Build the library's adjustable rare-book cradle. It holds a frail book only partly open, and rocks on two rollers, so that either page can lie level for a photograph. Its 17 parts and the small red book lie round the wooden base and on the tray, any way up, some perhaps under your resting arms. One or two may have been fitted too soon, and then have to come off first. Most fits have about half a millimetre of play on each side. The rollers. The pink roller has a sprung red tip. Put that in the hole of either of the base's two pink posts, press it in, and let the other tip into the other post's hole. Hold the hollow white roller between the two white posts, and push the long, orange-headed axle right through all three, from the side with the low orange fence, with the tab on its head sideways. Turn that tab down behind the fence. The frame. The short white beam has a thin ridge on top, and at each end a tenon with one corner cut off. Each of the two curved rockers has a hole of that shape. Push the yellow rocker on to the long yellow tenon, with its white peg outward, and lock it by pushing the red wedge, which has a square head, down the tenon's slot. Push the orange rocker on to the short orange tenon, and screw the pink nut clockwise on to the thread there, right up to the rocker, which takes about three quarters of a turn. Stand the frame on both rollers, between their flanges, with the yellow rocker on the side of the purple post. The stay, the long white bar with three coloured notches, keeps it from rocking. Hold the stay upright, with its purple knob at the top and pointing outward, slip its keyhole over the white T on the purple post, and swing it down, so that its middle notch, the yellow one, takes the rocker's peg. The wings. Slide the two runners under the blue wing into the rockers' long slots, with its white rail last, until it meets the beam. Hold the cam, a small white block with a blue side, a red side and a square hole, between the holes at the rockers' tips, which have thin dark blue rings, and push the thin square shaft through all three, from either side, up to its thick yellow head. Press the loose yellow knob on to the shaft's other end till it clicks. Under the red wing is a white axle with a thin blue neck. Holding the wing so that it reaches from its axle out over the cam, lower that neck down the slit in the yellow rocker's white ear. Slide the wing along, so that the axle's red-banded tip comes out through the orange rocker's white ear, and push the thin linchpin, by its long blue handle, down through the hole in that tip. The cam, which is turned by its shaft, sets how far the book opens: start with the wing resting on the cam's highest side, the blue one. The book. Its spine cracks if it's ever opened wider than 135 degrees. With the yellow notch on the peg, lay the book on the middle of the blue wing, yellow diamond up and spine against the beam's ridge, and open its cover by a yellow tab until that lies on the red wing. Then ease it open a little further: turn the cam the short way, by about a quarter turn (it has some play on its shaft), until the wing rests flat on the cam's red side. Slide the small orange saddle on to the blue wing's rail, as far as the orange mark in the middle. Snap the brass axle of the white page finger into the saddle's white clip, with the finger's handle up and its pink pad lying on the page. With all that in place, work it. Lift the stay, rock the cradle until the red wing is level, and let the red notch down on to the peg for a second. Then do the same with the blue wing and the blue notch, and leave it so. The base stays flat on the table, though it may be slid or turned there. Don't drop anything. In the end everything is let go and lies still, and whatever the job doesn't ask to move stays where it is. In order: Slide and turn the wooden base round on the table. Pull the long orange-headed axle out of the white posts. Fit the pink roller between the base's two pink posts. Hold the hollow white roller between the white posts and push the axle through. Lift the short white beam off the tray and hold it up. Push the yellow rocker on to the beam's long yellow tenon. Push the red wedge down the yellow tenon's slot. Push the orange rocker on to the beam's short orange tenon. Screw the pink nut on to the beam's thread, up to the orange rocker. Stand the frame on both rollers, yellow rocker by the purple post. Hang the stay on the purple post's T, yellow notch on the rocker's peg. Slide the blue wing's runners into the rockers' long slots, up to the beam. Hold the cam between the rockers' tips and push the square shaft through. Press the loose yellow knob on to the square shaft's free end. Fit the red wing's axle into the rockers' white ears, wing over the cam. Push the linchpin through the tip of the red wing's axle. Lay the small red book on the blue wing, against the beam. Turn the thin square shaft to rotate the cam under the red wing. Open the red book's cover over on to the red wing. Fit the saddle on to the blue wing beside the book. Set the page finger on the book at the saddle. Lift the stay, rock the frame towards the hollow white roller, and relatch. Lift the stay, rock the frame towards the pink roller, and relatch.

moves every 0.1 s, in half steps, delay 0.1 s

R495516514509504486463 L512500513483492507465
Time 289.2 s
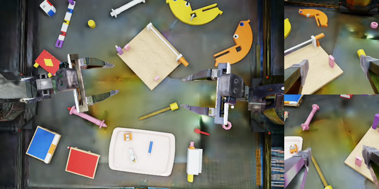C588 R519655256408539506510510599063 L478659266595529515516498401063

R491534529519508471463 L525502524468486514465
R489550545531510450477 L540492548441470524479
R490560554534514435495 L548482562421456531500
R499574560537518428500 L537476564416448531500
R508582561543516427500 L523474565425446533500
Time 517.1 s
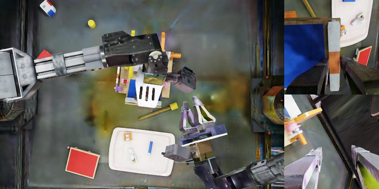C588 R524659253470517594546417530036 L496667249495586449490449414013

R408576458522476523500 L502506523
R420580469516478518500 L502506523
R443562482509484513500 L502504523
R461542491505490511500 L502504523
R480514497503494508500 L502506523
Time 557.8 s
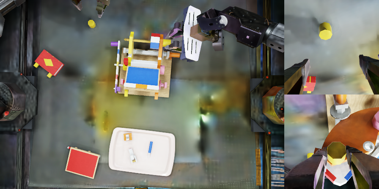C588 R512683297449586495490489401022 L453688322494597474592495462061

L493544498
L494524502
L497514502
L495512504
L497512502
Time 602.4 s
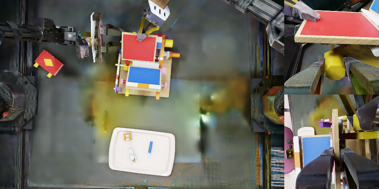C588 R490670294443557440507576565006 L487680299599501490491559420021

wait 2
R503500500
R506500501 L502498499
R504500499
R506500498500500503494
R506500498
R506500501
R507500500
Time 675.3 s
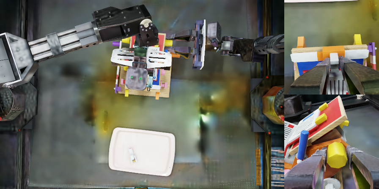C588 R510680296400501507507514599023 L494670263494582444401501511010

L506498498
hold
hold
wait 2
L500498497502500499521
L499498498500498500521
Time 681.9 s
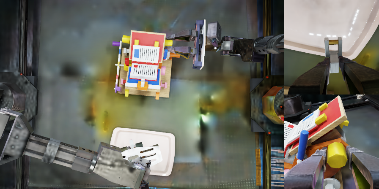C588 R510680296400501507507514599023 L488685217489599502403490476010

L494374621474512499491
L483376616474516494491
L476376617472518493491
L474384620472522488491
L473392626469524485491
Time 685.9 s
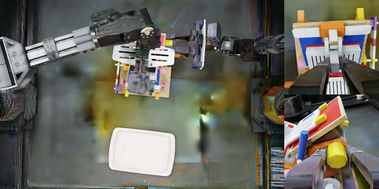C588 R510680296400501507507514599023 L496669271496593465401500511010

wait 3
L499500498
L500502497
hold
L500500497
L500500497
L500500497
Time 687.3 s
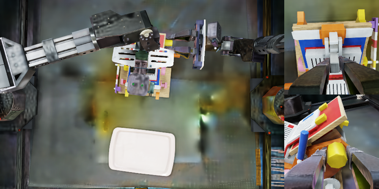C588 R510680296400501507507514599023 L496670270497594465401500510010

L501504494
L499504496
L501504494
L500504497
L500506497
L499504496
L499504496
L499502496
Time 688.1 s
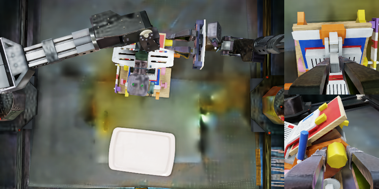C588 R510680296400501507507514599023 L496670270497594465401501510010

L500502497
hold
L500502497
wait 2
L500504500488500501491
L500504503481500501491
L500506503475500503491
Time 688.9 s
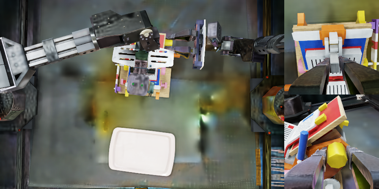C588 R510680296400500507507514599023 L496670270497593462401501510010

L501506502475500503491
L500504503482500503491
L501502504491500501491
hold
hold
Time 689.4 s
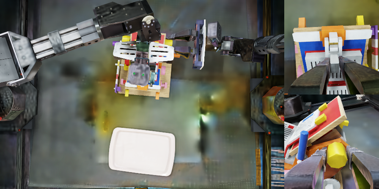C588 R510680296400500507507514599023 L496671270495587452401501511010

hold
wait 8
L500502500500500500520
L499498496500500500520
L499500498500500500515
hold
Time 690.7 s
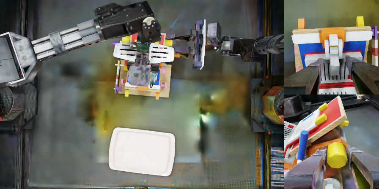C588 R510680296400501507507514599023 L496671268494587452401500512028

L498494511
L499494516
L499494516
L499494513
L499494513
L500494510
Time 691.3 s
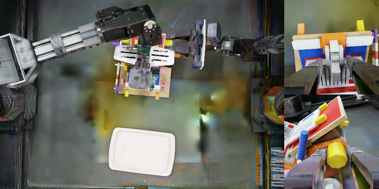C588 R510680296400501507507514599023 L496671268494587452401500512029

L500494507
L501496502
L502494499
L502494499
L502496499
L500496500
L500496500
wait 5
L503482510
L504464522
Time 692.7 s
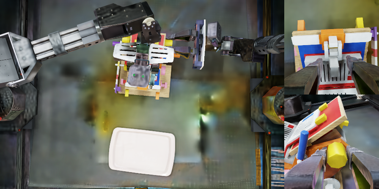C588 R510680296400501507507514599023 L496670269495587452401500511029

L466434542495484511500
L431414558491468519500
L396400561489456525500
L379400551490450527500
L362416532485446533500
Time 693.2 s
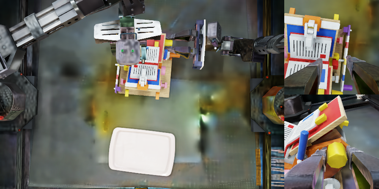C588 R510680296400501507507514599023 L484652279497585447401490491029

L354430517482442536500
L377468525475432543500
L403500536471424548500
L460560561468424551500
L505600581468430548500
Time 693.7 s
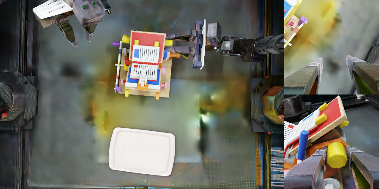C588 R510680296400501507507514599023 L458640286504576435426458447029

L538632586469442542500
L548644586473450537500
L549650578476456532500
L544654574480458530500
L535648554482462526500
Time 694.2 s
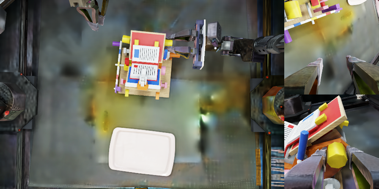C588 R510680296400501507507514599023 L464664302513565425467432435029

L526638538483468525500
L519598509489482515500
L514564482493494508500
L509534479
L503524480
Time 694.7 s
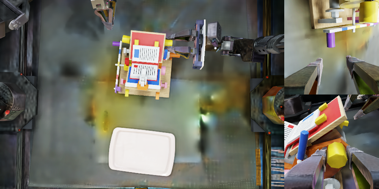C588 R510680296400501507507514599023 L470687310521562424492424436029

L501518484
L498516487
L500512490
L499508496
L499504496
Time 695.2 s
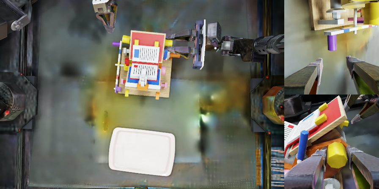C588 R510680296400501507507514599023 L470689308519560423492422437029

hold
hold
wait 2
L505516484500498497500
L511530465
L514528462
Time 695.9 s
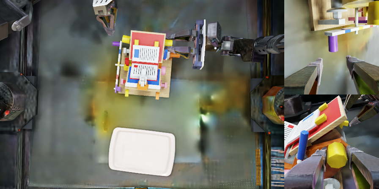C588 R510680296400501507507514599023 L470692306520559422492422438029

L514516465
L510504480
L506496491
L503492498
L503490498
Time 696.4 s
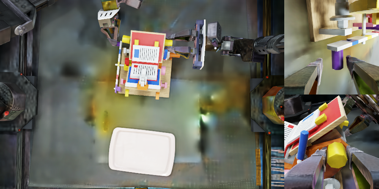C588 R510680296400501507507514599023 L472698299519559422493421439029

L505492496
L505492496
L504492495
L504494495
L505490496
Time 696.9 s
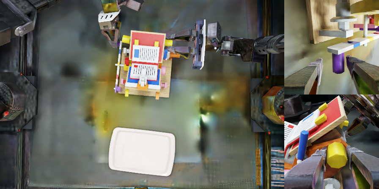C588 R510680296400501507507514599023 L473699298520559422493421439029

L503490500
L504486502
L502486503
L502486503
L502486503
L501490502
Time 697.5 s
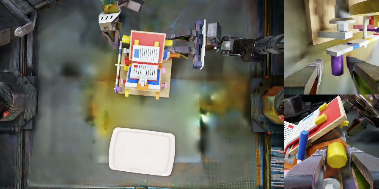C588 R510680296400501507507514599023 L473698297520560422492422438029

L501496502
hold
hold
hold
L500500500502498499471
L500500500502498499471
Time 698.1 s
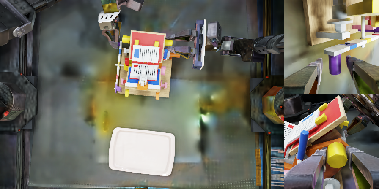C588 R510680296400501507507514599023 L473698298520560423492422438022

L500500500500500500485
L497500500500500500487
L500500500500500500487
L498500501500500500487
L498492501506500498490
L500484503512500499490
L500472503520500497490
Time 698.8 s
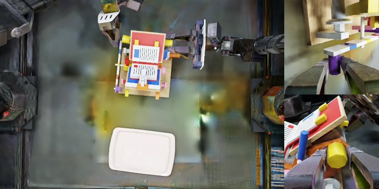C588 R510680296400501507507514599023 L473697298521562424492424436014

L500464500526500498490
L498470501524498499490
L499478498517500500490
R500502500496500501490 L499488498510498500490
R500504497491500501490 L499490498508498501490
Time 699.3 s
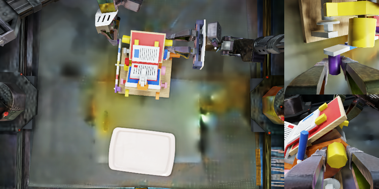C588 R510680296400501507507514599023 L473691298522572435490435425014

R501512494481500501490 L499486498511498502490
R500516493474500502490 L498482497516500501490
R499522488467500502490 L498472494523500498490
R499526486462500503490 L498464494529500499490
R500526483458500503490 L499458488536498498490
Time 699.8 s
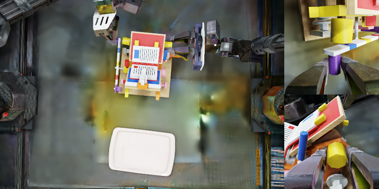C588 R510682295400500507507528596023 L473687298523578442490443419014

R497524480458500503490 L498452484538498497490
R499524478462500503490 L498462487533500498490
R500522480468500501490 L499472488526500498490
R500516483476500501490 L498488494514498499490
R499512486483500500490 L497498500506498501490
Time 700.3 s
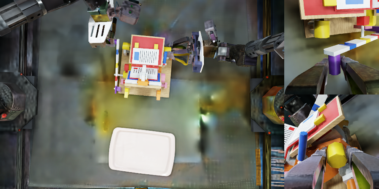C588 R510687292400499508506557582023 L473678295525590464488466407014

R500508490492500499490 L498504501
R500506493 L498506501
R500506493 L498506501
R500506493 L498506501
R500506493 L498504501
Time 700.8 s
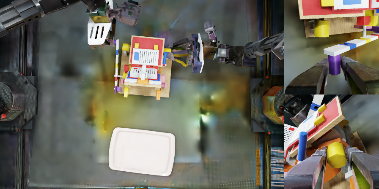C588 R510687292400499508506561579023 L473677295525590466488468406014

R500506493 L498504501
R499504496
hold
hold
hold
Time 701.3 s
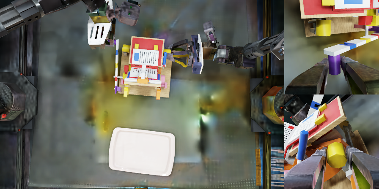C588 R510688291400499508506561579023 L473677295525591466489468406014

hold
hold
hold
hold
hold
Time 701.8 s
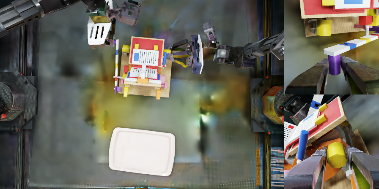C588 R510688291400500508506561579023 L473677295525591466489468406014

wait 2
L500514507491500501490
R500498500498498501490 L502524513484500502490
L503534515474502502490
L505536514471502501490
L504536512471502501490
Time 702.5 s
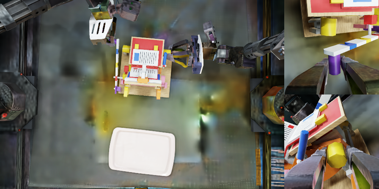C588 R510688291400500507506562579023 L473682296524586456490457410014

L505532511476502501490
L506524508480502500490
L505518506484502499490
L505514504489504498490
L504514505489502498490
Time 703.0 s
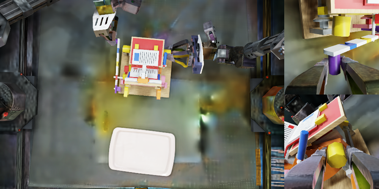C588 R510688291400500507505562578023 L472688298522578441492441419014

L505512504490502497490
L505512504489502498490
L505512504489502498490
L505508504493502498490
L506502501
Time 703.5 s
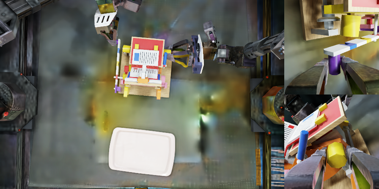C588 R510688291400500507505562578023 L472692298522572434492434425014

L506498501
L506496501
L505496504
L504496502
L504498502
L504496502
L503498500
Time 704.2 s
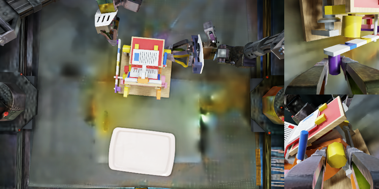C588 R510688291400500507505562578023 L473692298522572434491434426014

hold
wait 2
R498498501501500502514 L501500502500500500514
R498498501503500500507 L502502503497500500507
R498498501503500500505 L501502502
hold
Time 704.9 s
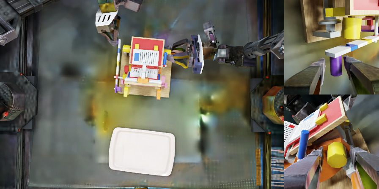C588 R510688290400500507505562578031 L473692298522572434490434426021

hold
hold
hold
hold
hold
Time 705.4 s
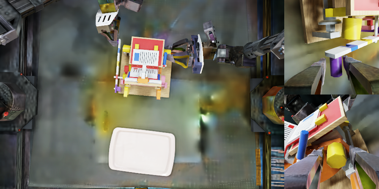C588 R510688291400500507505561579031 L473692298522571433490433426020

hold
hold
hold
hold
hold
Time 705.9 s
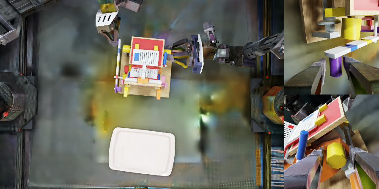C588 R510688291400500507505561579031 L473692298522571433490433426020

hold
hold
hold
hold
hold
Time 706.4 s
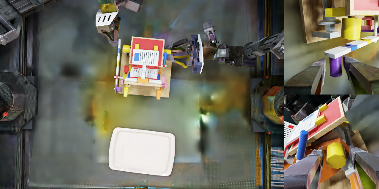C588 R510688291400500507505561579031 L473692298522571433490433426020

hold
hold
hold
R500498500500500500469 L501500502500500500480
R500498500500500500469 L500500500500500500480
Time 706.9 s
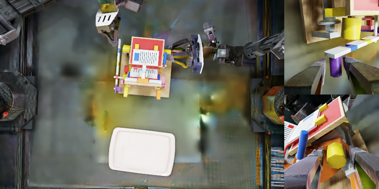C588 R510688291400500507505561579027 L473692298522571433490433426017

R500500500498500501477 L500500500500500500487
R500500500500500500477 L500500500500500500487
R500500500500500500477 L500500500500500500487
hold
R501500502 L500482497514500499490
L499464496528500497490
L498438487546500496490
